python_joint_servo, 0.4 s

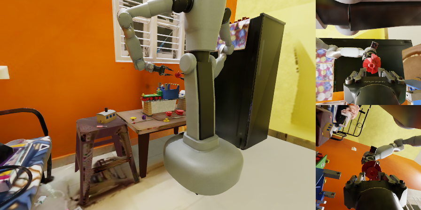R joints -45 44 -71 78 -69 -18 70, 220 -16 387, 29 93 23, -35 -11 93, 36. L joints 9 -32 87 -88 73 -33 -52, 241 56 407, -28 -93 -23, 3 23 -97, 34. Camera -814 885 450, 81 -53 -25, -54 -84 1
right.servo_j([-0.785, 0.760, -1.242, 1.365, -1.202, -0.321, 1.213])
right.gripper.move(0.036)
left.servo_j([0.158, -0.564, 1.517, -1.542, 1.268, -0.576, -0.903])
left.gripper.move(0.034)

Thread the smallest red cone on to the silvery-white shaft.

right.gripper.move(0.000)
left.servo_j([0.100, -0.562, 1.590, -1.534, 1.258, -0.561, -0.935])
left.gripper.move(0.035)
